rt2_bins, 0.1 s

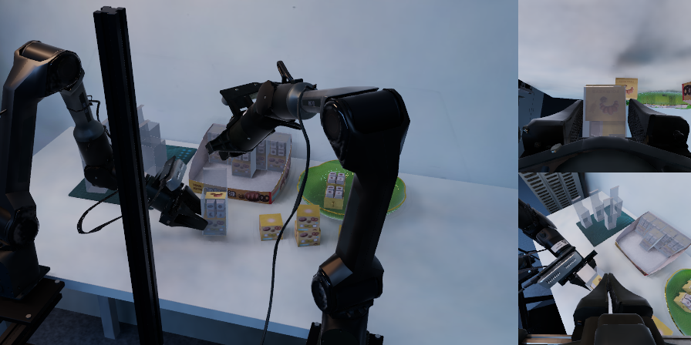R 271 -14 208, 37 57 -74, 81 -59 -5, 0. L 237 28 69, 14 -86 -49, 98 20 -7, 47. Camera -732 -358 803, 82 23 -52, 26 -96 0

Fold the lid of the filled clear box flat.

0 130 132 121 116 134 129 255 128 128 121 128 126 124 161
